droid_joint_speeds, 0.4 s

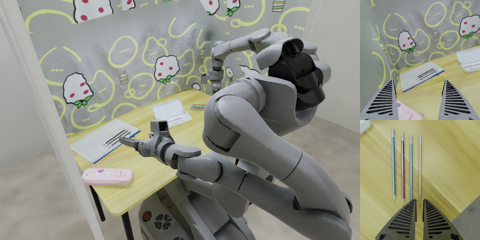R joints 10 -45 -123 -57 46 -46 56, 568 -431 16, -1 0 -100, 72 -69 0, 17. L joints 154 -18 -3 -168 27 19 -28, 370 254 204, 94 -2 -34, -12 -95 -28, 119. Camera -276 568 765, 63 -53 -56, -64 -77 0

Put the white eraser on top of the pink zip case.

[0.15, -0.05, -0.02, -0.14, -0.04, -0.09, 0.06, 0.84, 0.00, 0.00, 0.00, 0.00, 0.00, 0.00, 0.00, 0.01]
